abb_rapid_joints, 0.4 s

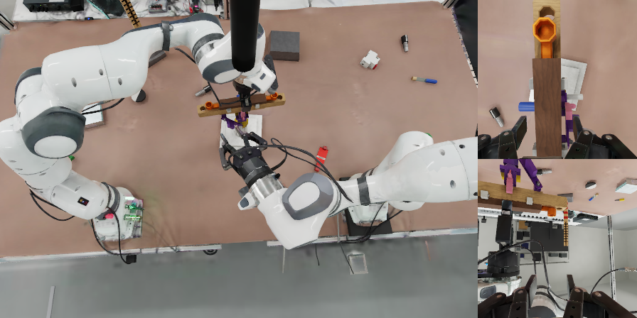R joints 65 -19 34 -135 -79 115 -64, 109 21 470, 88 43 -20, -45 89 -3, 40. L joints -31 17 -37 -96 13 109 13, 295 -27 316, 3 3 -100, -99 -11 -3, 60. Camera -177 11 1164, 29 -1 -96, -6 -100 0
T_ROB_R: MoveAbsJ [65.2,-19.5,34.1,-135.0,-79.1,115.5,-63.6], vmax, fine, tool0;
T_ROB_R: g_MoveTo 39.9;
T_ROB_L: MoveAbsJ [-30.7,16.9,-37.2,-95.9,12.8,108.8,13.5], vmax, fine, tool0;
T_ROB_L: g_MoveTo 59.7;

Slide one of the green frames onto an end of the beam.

T_ROB_R: MoveAbsJ [65.6,-22.9,33.9,-136.5,-69.2,109.8,-62.0], vmax, fine, tool0;
T_ROB_R: g_MoveTo 82.0;
T_ROB_L: MoveAbsJ [-30.2,15.8,-37.7,-93.2,11.4,104.9,14.1], vmax, fine, tool0;
T_ROB_L: g_MoveTo 59.6;
